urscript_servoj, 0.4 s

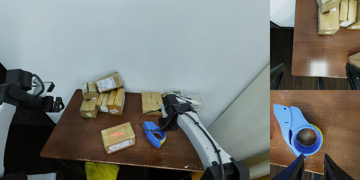R joints 13 84 73 -66 0 1, 289 -220 147, 20 6 -98, 22 -98 -1, 34. L joints 14 78 99 -83 5 10, 281 346 304, 48 2 -88, 5 -100 0, 98. Camera -51 -66 791, 69 3 -72, 6 -100 1
servoj([0.2306, 1.4743, 1.2676, -1.1529, -0.0056, 0.0165]) # right
rq_move(167) # right
servoj([0.2435, 1.3610, 1.7327, -1.4487, 0.0920, 0.1796]) # left
rq_move(0) # left

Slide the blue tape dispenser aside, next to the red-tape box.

servoj([0.3137, 1.6044, 1.0660, -0.8899, 0.0117, 0.0956]) # right
rq_move(186) # right
